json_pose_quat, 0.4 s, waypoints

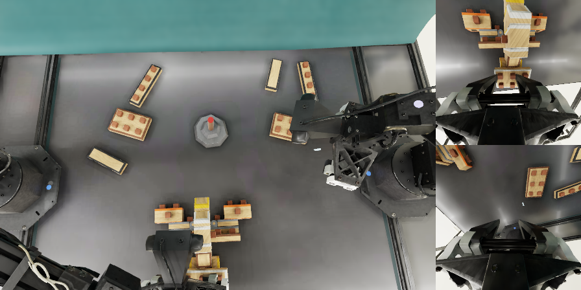R 20 -254 149, -1 -1 -100, 95 -32 -1, 51. L -211 36 97, 17 -15 -97, 1 -99 15, 45. Camera -120 -7 704, 29 -2 -96, -3 -100 1
{"right": {"position": [0.020, -0.254, 0.149], "rotation": [0.001, -0.813, -0.582, 0.007], "gripper": 0.051}, "left": {"position": [-0.211, 0.036, 0.097], "rotation": [0.075, 0.994, 0.010, 0.085], "gripper": 0.045}}

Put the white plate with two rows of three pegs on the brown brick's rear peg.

{"right": {"gripper": 0.050}, "left": {"position": [-0.203, 0.028, 0.097], "rotation": [0.038, 0.998, 0.006, 0.045], "gripper": 0.000}}
